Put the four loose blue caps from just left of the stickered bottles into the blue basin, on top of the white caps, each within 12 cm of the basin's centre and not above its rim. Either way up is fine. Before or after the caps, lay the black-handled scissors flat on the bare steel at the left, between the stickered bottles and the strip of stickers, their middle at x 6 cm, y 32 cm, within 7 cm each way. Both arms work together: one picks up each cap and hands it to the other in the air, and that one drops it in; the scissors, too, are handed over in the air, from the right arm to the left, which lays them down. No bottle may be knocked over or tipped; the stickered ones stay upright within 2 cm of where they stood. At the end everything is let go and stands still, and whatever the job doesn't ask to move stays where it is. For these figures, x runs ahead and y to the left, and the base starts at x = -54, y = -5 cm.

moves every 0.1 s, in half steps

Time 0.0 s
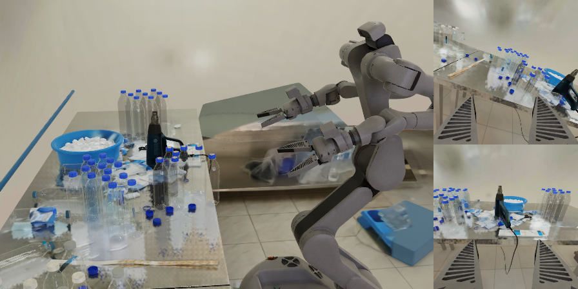C520 R546665768407536494492497600118e709624758 L556663636407535495482467593119e718625663 E500533

R492490477502494504460 L508506495496510498460
R486478453503490506460 L517512489490520495460
R475460416507482513460 L527520486485536491460e513496399
R465444391510476519477 L538528483481548486471e512488363
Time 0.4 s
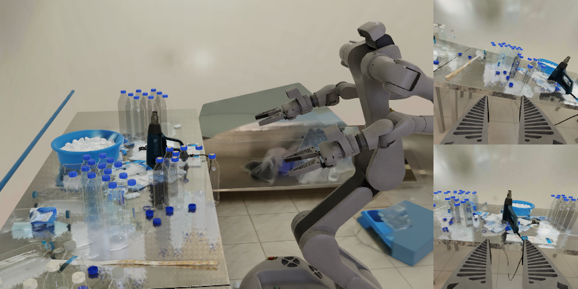C520 R543660756406532487484493598060e708626762 L561666632409540508498476597057e719623652 E500533

R460432376510472521486 L539530485479554484481
R461430374510470521500 L542532482479556484500
R461432374512472521500 L542532480477556486500
R459430372512472523500 L542532478477554486500
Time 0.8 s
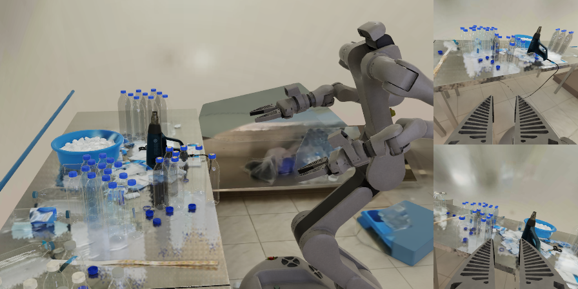C520 R536648730407520470466482592052e699639771 L570672628423553535534489593045e717617625 E500533

R458430376512472523500 L545532472475554486500
R461436374512470521500 L547532470475556484500
R463446388511474517500 L540530473477550486500
R466452405511478517500 L534526477481542488500
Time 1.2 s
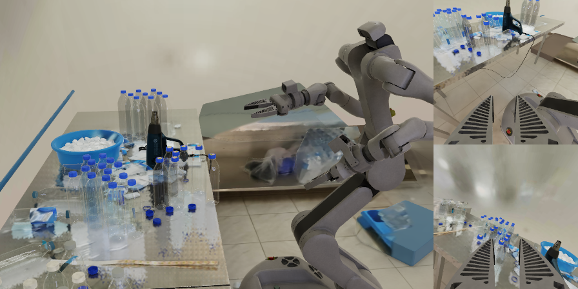C520 R530637709412511455453472584052e681654775 L579678623442565549562497578045e709609606 E500533

R472464431507486513500 L526518482487532493500e461440440
R478476452505490508500e443530483 L517512485488522495500e468438453
R488490477504494504500e473514486 L512510497494512495500
R495500494 L506504503
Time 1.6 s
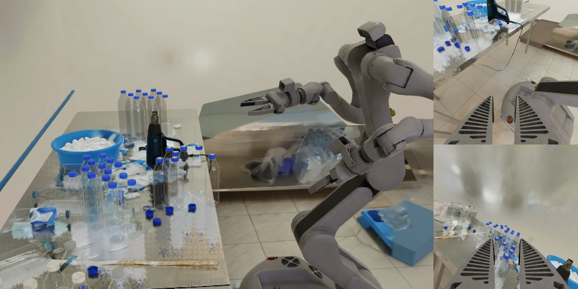C520 R527631698415507448449465579052e669660773 L583681621453572552574500567045e703600597 E500533

R498504498
R498504498
R498504500
R498504498
hold
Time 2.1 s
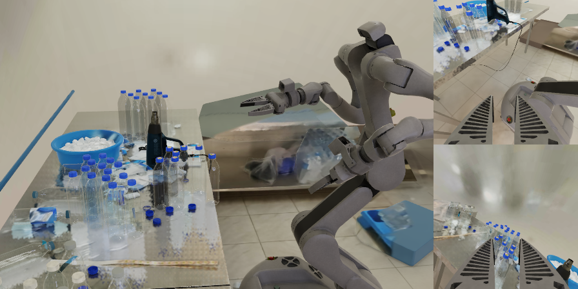C520 R526631698415507448449465579052e669660773 L583680621454572552574500567045e703599597 E500533

B505499500
B510499500
B515498500
B519498500
B521497500
B521496500
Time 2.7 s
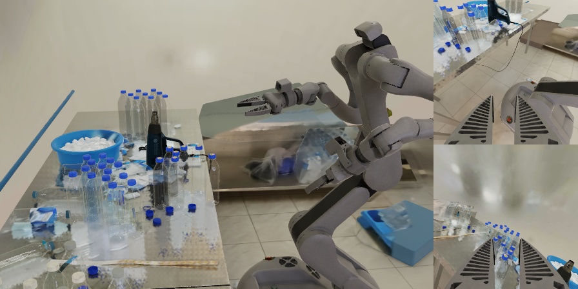C520 R523632698415507448449465579052e666660773 L579680621454572552574500567045e700599597 E500533

B522496500
B522496500
B522496500
B522496500
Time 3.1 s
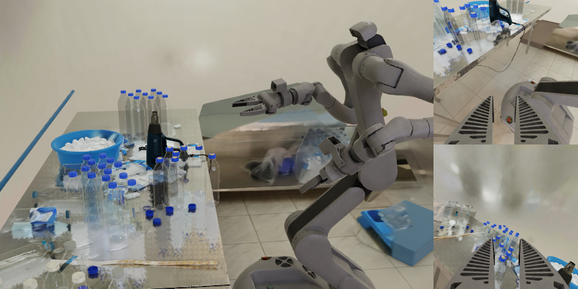C520 R518631698415507448449465579052e661660773 L574680621454572552574500567045e695599597 E500533

B522496500
B522496500
B522496500
B522495500
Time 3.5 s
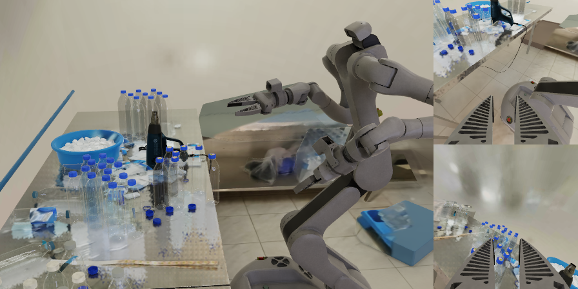C520 R513632698415507448449465579052e656660773 L569680621454572552574500567045e690599597 E500533

B522495500
B522495500
B522496500
B522496500
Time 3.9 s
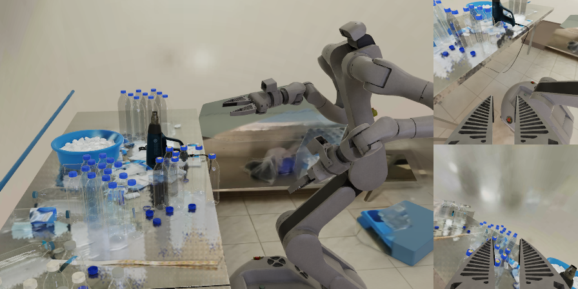C520 R508632698415507448449465579052e651660774 L565680621454572552574500567045e685599598 E500533

B522496500
B522496500
B522496500
B522496500
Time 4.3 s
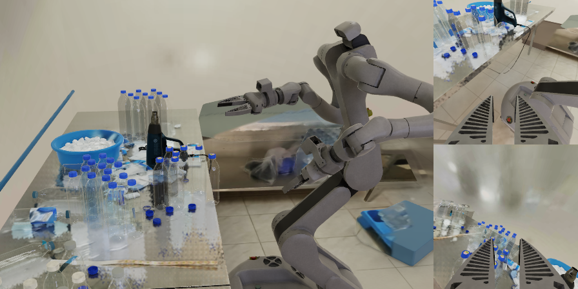C520 R503632698415507448449465579052e646660774 L560680621454572552574500567045e680599598 E500533

B522495500
B522495500
B522495500
B522496500
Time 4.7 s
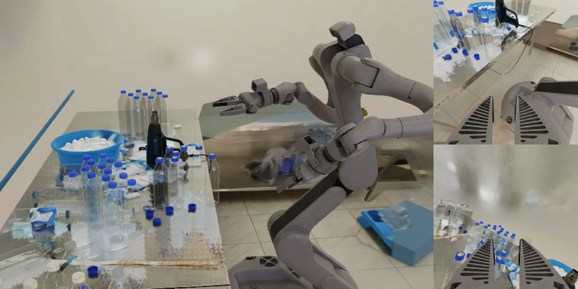C520 R498632698415507448449465579052e641660774 L555680622454572552574500567045e675599598 E500533

B522496500
B522496500
B522496500
B522496500
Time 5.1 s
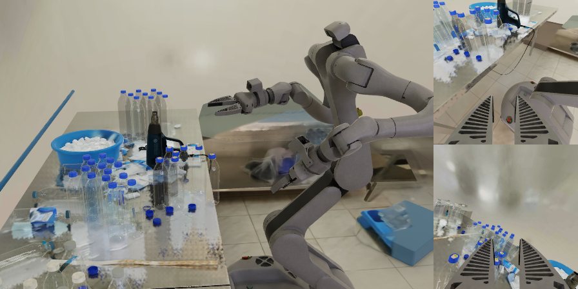C520 R494632699415507448449465579052e636660774 L550680622454572552574500567045e670599598 E500533

B522496500
B522495500
B522495500
B522495500
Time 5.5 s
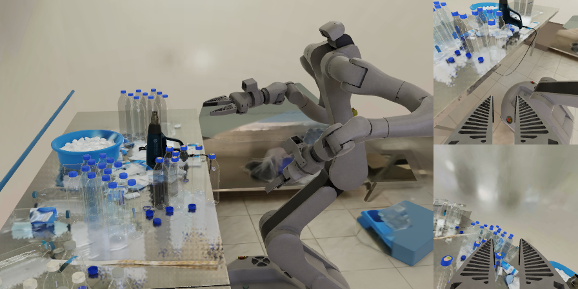C520 R489632699415507448449465579052e631660774 L545680622454572552574500567045e665599598 E500533

B522496500
B522496500
B522496500
B522496500
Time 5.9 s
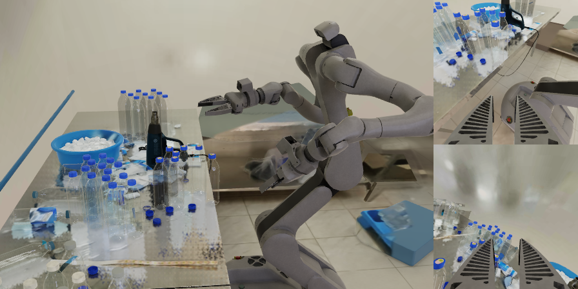C520 R484632699415507448449465579052e627660774 L540680622454572552574500567045e661599598 E500533

B522496500
B522496500
B522495500
B522495500
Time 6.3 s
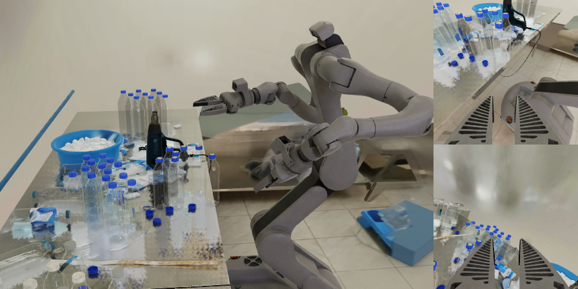C520 R479632699415507448449465579052e622660775 L535680622454572552574500567045e656599599 E500533

B522495500
B522496500
B522496500
B522496500
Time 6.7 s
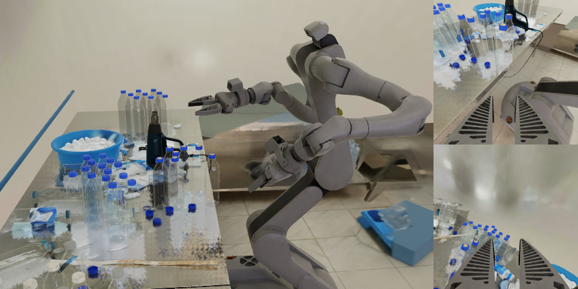C520 R474632699415507448449465579052e617660775 L530680622454572552574500567045e651599599 E500533

B522496500
B522496500
B522496500
B522495500
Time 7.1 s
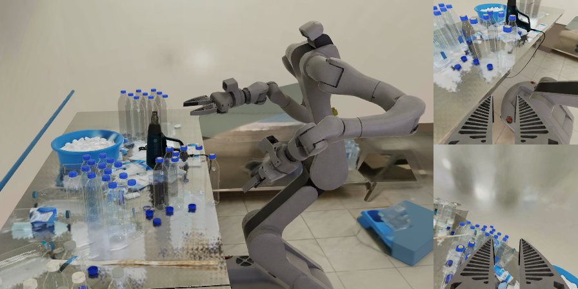C520 R469632699415507448449465579052e612660775 L526680623454572552574500567045e646599599 E500533

B522495500
B522495500
B522496500
B522496500
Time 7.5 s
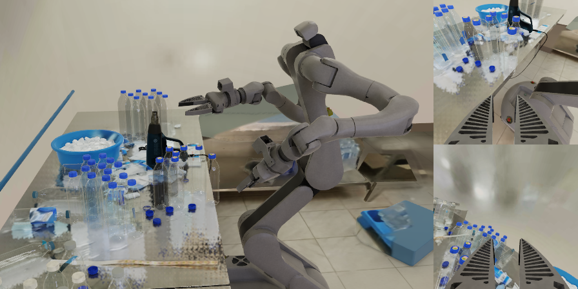C520 R464632700415507448449465579052e607660775 L521680623454572552574500567045e641599599 E500533

B522496500
B522496500
B522496500
B522496500
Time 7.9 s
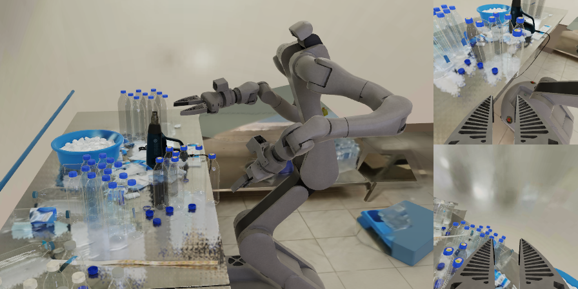C520 R459632700415507448449465579052e602660775 L516680623454572552574500567045e636599599 E500533

B522495500
B522495500
B522495500
B522496500
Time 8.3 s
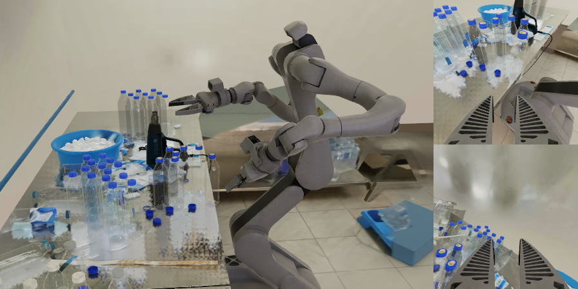C520 R455632700415507448449465579052e598660776 L511680623454572552574500567045e632599600 E500533

B522496500
B522496500
B522496500
B522496500
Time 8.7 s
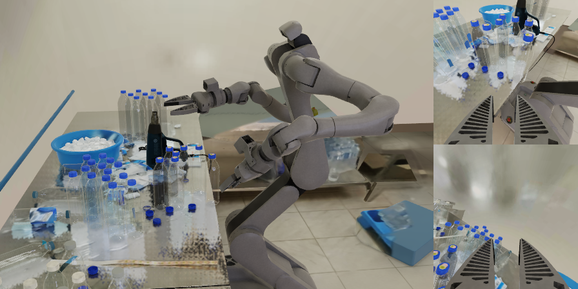C520 R450632700415507448449465579052e592660776 L506680623454572552574500567045e626599600 E500533

B522496500
B521495500
B521495500
B522495500
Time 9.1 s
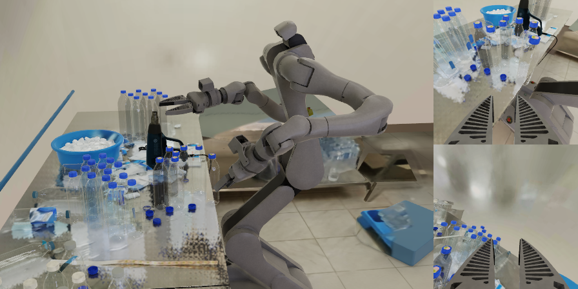C520 R445632700415507448449465579052e588660776 L501680624454572552574500567045e622599600 E500533

B522496500
B522496500
B522496500
B522496500
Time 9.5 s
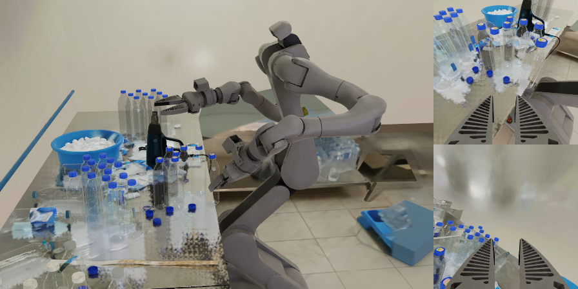C520 R440632701415507448449465579052e583660776 L496680624454572552574500567045e617599600 E500533

B522496500
B517496500
B512497500
B507497500
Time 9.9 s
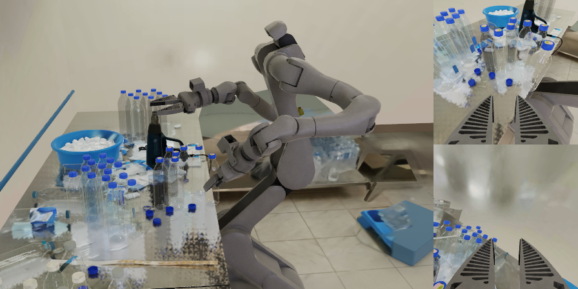C520 R436632701415507448449465579052e579660776 L492680624454572552574500567045e613599600 E500533

hold
hold
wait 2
L495516510
L490530521500498500500
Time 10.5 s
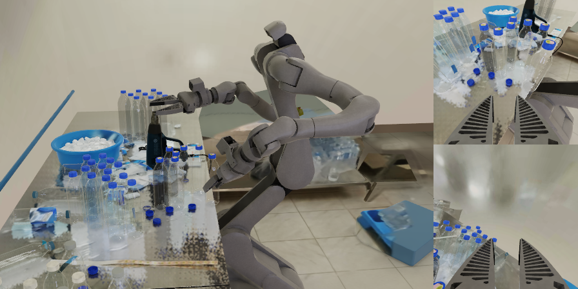C520 R436632701415507448449465579052e579660776 L492683625453571552574499567045e612600600 E500533

L483554539500496500500
L477572554500494500500e481516488
L478570550e479518488
L484564547498498500500
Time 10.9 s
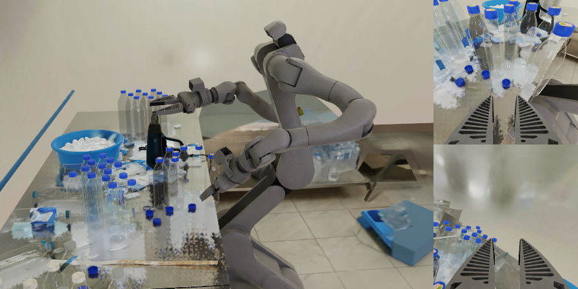C520 R436632701415507448449465579052e579660776 L488696635452571551572499570045e609604599 E500533

L483544531
L486528521
L491516507
L496508498
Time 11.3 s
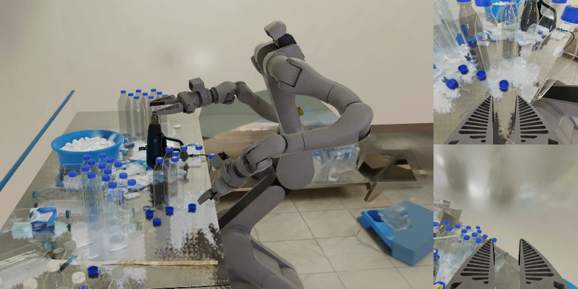C520 R436632701415507448449465578052e579660776 L486701640451571551572499570045e607607598 E500533

L498504496
L498504498
L498504498
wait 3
L489508511500498500500
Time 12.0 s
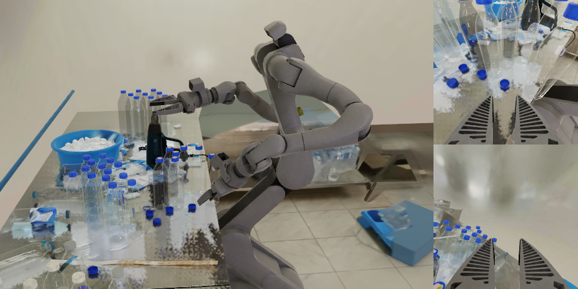C520 R436632701415507448449465578052e579660776 L486702639451571550571499570045e607607598 E500533

L478516522
L461522539
L448528548
L453524538
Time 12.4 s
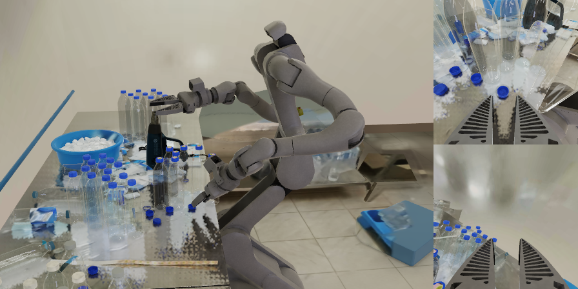C520 R436632701415507448449465578052e579660776 L479708648451571550571499571045e599613595 E500533

L462518525
L475516516
L481514510
L485514509
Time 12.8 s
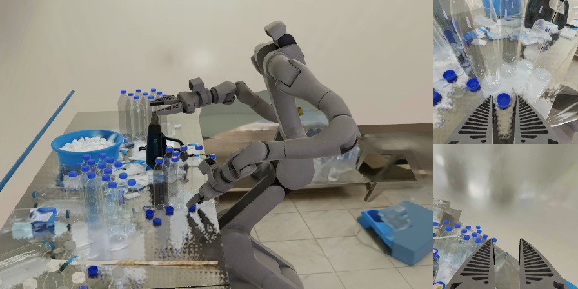C520 R436632701415507448449465578052e579660776 L475712651451571550571499571045e594617593 E500533

L485512507
L490506503498498500496
L494502499
L500500502500500500474
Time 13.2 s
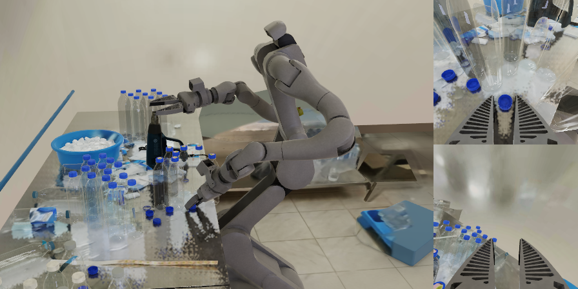C520 R436632701415507448449465578052e579660776 L473713652451572549570500571034e592618593 E500533

L500500502500500500477
L500500502500500500492
L500500502500500500492
L504488498500500500492
L507476493
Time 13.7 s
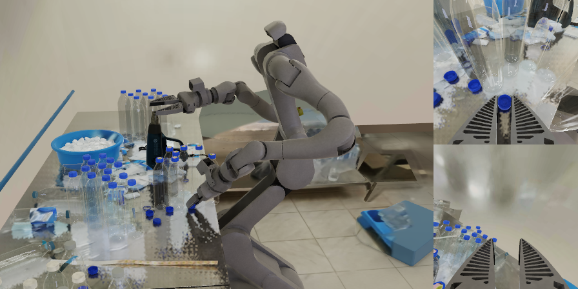C520 R436632701415507448449465578052e579660776 L473711651450572548570501571027e594617593 E500533

L519454488
L527434486
L531408491
L527388494
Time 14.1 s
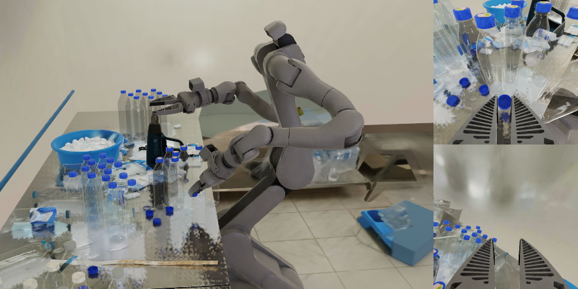C520 R436632701415507448449465578052e579660776 L476694647450572548570501571027e600610594 E500533

L520378504506504497490
L513374507510506497490
L503370508514506497490
L497368512516508497490
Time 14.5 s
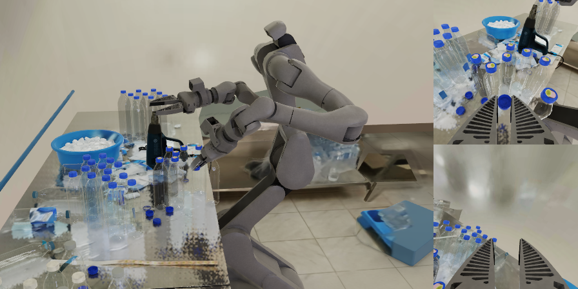C520 R436632701415507448449465578052e579660776 L478668647453569555573494569027e601606594 E500533

L478372524518510498490
L459378533520512496490
L431398550520512498490
L412416563520512498490
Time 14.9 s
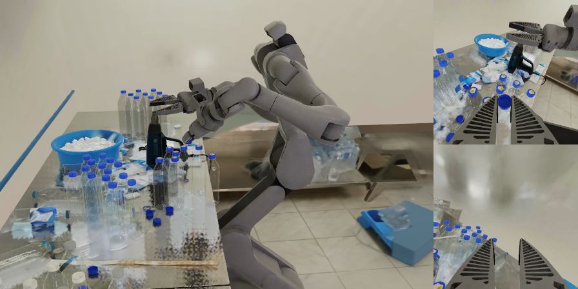C520 R436632701415507448449465578052e579660776 L469646656460560569577481561027e584602586 E500533

L399436572518512498490
L391448573518512500490
L387452577518512504490e364410492
L385456576518512504490e359422504
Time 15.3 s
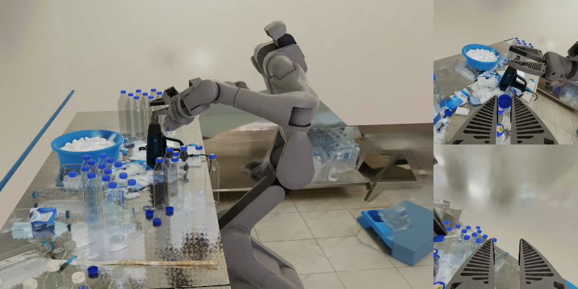C520 R436632701415507448449465578052e578660776 L451641672470551581580468550026e559591582 E500533

L381448572516510503490
L361426580520510506490e331580507
L349416595524512506490e316604518
L349416617526518506490e294602536
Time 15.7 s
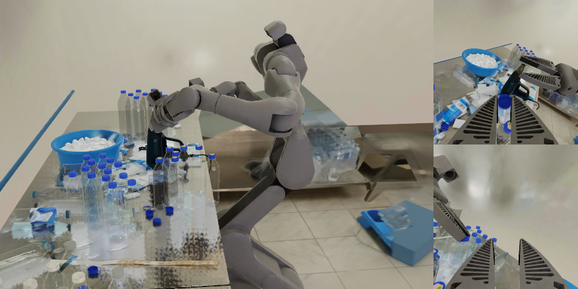C520 R436632701415507448449465578052e578660776 L437641676470545584580463548026e543596582 E500533

L371414627522522506490e306574543
L397418622515520507490e331542548
L434426587509514509490e391514535
L473444534505506508490
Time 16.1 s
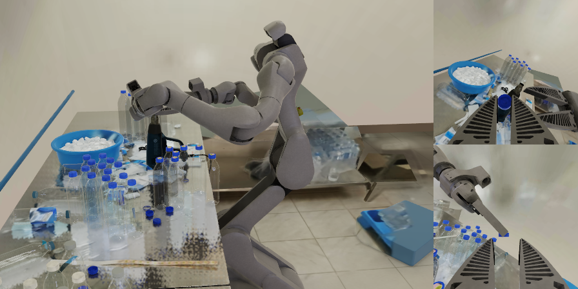C520 R435632701415508448449465579052e578660776 L422631692477537590585462537026e520605588 E500533

L496486502
hold
hold
R489500493
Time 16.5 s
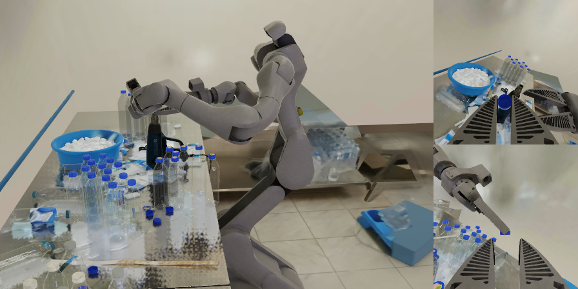C520 R435631701415507448449465579052e577661775 L422630692477536590585462537026e520605588 E500533

R475500484
R460502473
R450502468
R456498474
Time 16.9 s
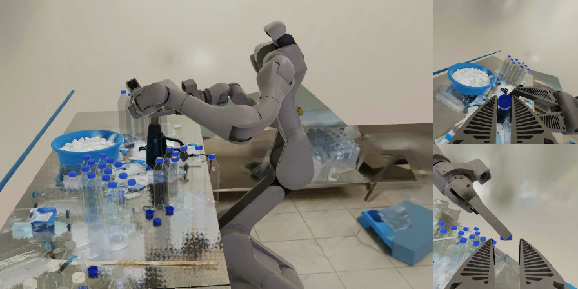C520 R428632696415508448449465579052e569664771 L422630692477536590585462537026e520605588 E500533

R467498481
R477500486
R481502486
R489502491500500500490
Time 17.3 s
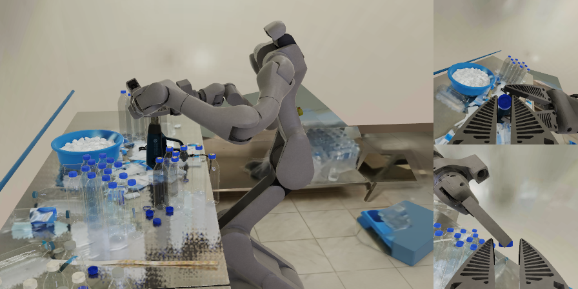C520 R423631693415507448449465579049e563666768 L422630692477536590585462537026e520605588 E500533

R494504498500502500490
R498502500502500500471
R500500500502500500476
R500502500500500500491e503500492
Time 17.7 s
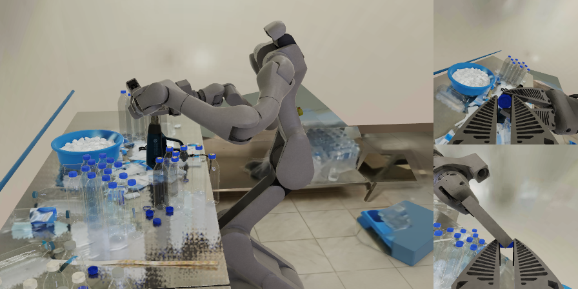C520 R423632692415507448449465579027e562666768 L422630692477536590585462537026e520605588 E500533

R500502502500502500492
R500502502500500500492 L500498500500500500521
R498502502500500500492 L500498500500500500521
L503494488500500500515
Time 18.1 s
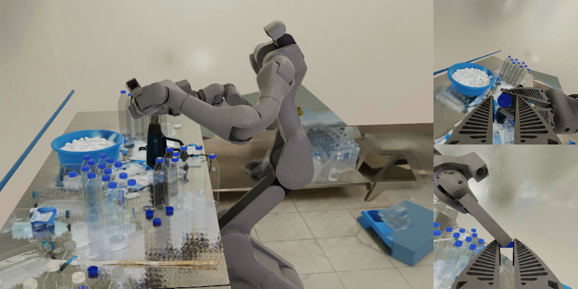C520 R423632693414507449450465579027e563666767 L422630692478536590585462536044e520605588 E500533

L506490476
R487500517496502498490 L513484445
R473500536492506495490 L520482421496498500500
R448500568487510493490 L533502392488492501500
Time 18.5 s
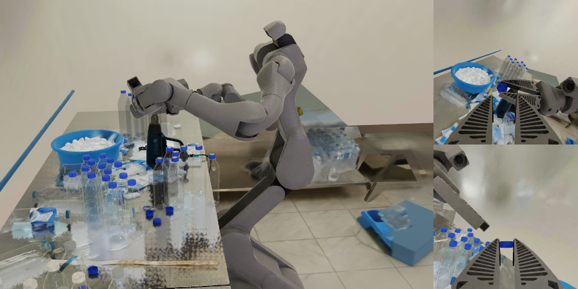C520 R418632699413507451451469582027e561666765 L425627680477538590585463538046e527599585 E500533

R430502595481514492490 L544516375484490503500
R421500606479516492490 L559534372482490501500e602448482
R419502608479516490490 L561542371480490500500e603444494
R415500609479518490490 L570570375478490494500
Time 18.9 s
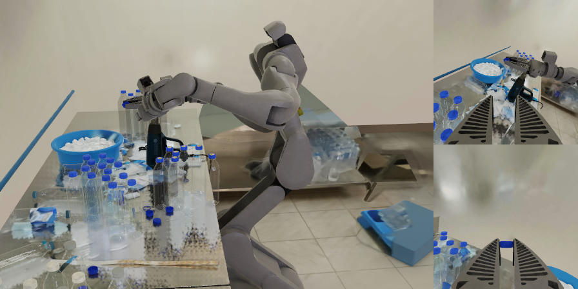C520 R402633721408507461460484590027e554666758 L434626656468546583584473548046e546591582 E500533

R413506609479518488490 L573576370476488494500e589532497
R411514607483518485490 L580582358474486494500e591566497
R411520605487518483490 L584586350479484492500e594566500
R411526601491518481490 L579600370481484492500e590544505
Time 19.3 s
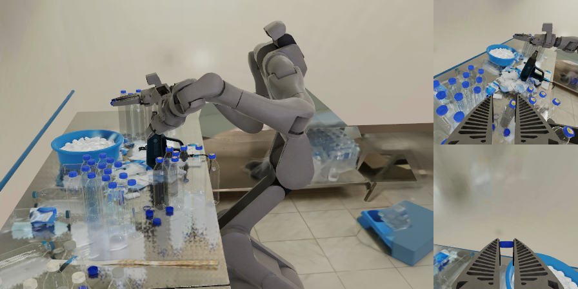C520 R386637742405513471470496595027e539666754 L444634631461558572580483557046e560596581 E500533

R412534599494518477490 L567604393480486496500
R412544595498518474490 L552622428480490498500
R412552593502518472490 L538636453482490499500e565522513
R416568591506516472490 L524640478484490501500e551516512
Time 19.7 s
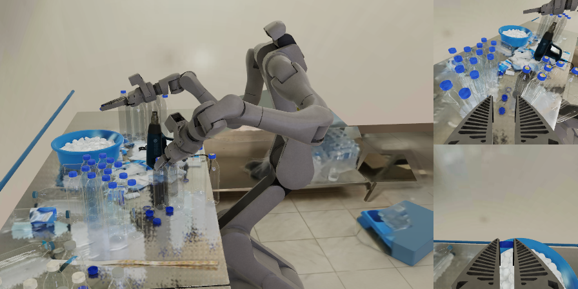C520 R367650763407532484484502599027e515660757 L453660613453568557573494568046e575603584 E500533

R421578588506516472490 L521648494486492501500
R425592582504514474490 L516644499490496501500
R428598572502510476490 L510634497494498502500
R432604565504508478490 L505612492e496514502
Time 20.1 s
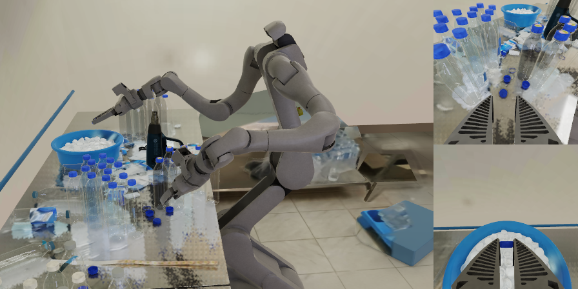C520 R353671777414550492492502600027e500652761 L456690612452572551571499570046e579609585 E500533

R435606559504508478490 L503590492e490512501
R446594548503506482490 L502560496
R453574540501504486490 L497534494
R465550531501504490490 L494512496
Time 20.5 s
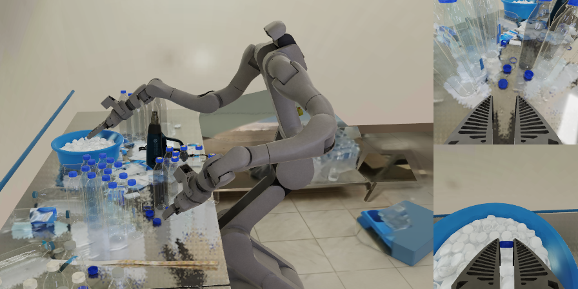C520 R343691785421561495495502600027e489644763 L457702612452572551571498570046e577611586 E500533

R474528522500504494490 L494502498
R485508511 L496498498
R493496507 L496498498
R496492506
